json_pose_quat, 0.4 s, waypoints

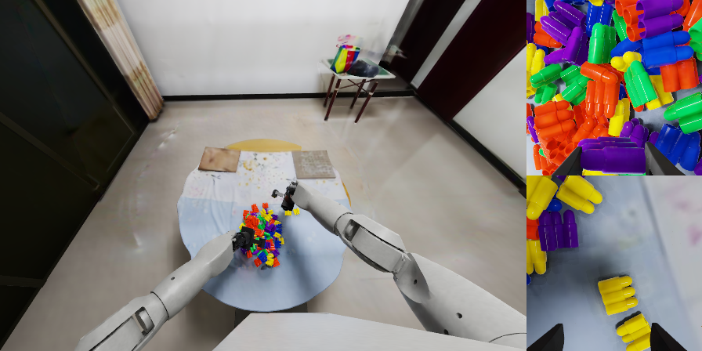R 628 -83 122, 7 12 -99, 94 -35 2, 53. L 445 115 116, 34 -35 -87, -88 21 -43, 37. Base. Camera 160 58 1059, 60 0 -80, 0 -100 0
{"right": {"position": [0.628, -0.083, 0.122], "rotation": [0.030, -0.820, -0.568, -0.064], "gripper": 0.053}, "left": {"position": [0.445, 0.115, 0.116], "rotation": [0.036, -0.579, 0.776, -0.250], "gripper": 0.037}, "base": [0.000, 0.000, 0.000]}

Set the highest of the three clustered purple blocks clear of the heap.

{"right": {"position": [0.593, -0.076, 0.151], "rotation": [0.071, -0.819, -0.568, -0.039], "gripper": 0.054}, "left": {"position": [0.445, 0.115, 0.117], "rotation": [0.036, -0.578, 0.776, -0.250], "gripper": 0.032}, "base": [0.000, 0.000, 0.001]}
